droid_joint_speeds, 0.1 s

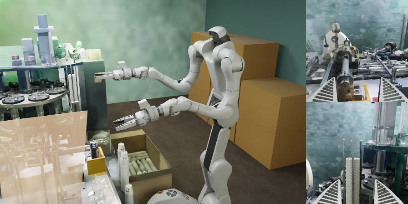R joints -69 -9 15 -119 6 -31 12, 584 -355 594, 100 -1 0, -1 -100 7, 58. L joints 75 0 2 -119 0 38 -1, 557 197 448, 97 -6 -25, -6 -100 0, 76. Base. Camera 815 1680 1132, -28 -90 -34, -95 30 0

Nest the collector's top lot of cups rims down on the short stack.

[0.00, 0.00, 0.00, 0.00, 0.00, 0.00, 0.00, 0.52, 0.00, 0.00, 0.00, 0.00, 0.00, 0.00, 0.00, 0.37, 0.048, 0.010, 0.00]
